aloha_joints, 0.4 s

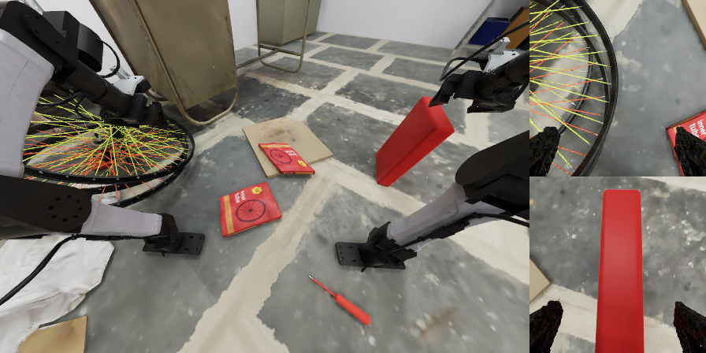R joints -32 96 117 -75 -8 -10, 351 -516 338, 57 -19 -80, -33 -94 -2, 91. L joints 11 76 98 -85 5 10, 267 371 311, 45 0 -89, -1 -100 0, 94. Camera -105 -5 569, 60 5 -80, 6 -100 -2
[0.196, 1.327, 1.705, -1.484, 0.090, 0.179, 1.00, -0.550, 1.678, 2.050, -1.310, -0.137, -0.173, 0.97]

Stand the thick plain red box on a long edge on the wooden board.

[0.196, 1.327, 1.705, -1.484, 0.090, 0.179, 1.00, -0.532, 1.852, 2.084, -1.260, -0.084, -0.152, 0.97]
